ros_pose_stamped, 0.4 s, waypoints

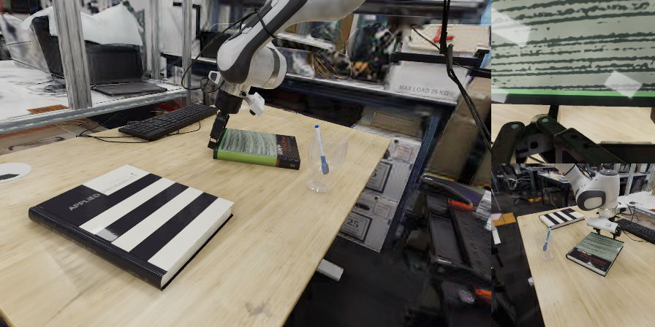R 755 -159 14, 24 9 -97, -38 93 -1, 87. Camera 332 553 346, 36 -83 -43, -89 -44 11
pose: {position: {x: 0.7551, y: -0.1591, z: 0.0140}, orientation: {x: -0.191, y: 0.974, z: 0.020, w: 0.125}}
gripper: {position: 0.0872}

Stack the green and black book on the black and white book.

pose: {position: {x: 0.6598, y: -0.1910, z: 0.0143}, orientation: {x: -0.214, y: 0.971, z: 0.023, w: 0.101}}
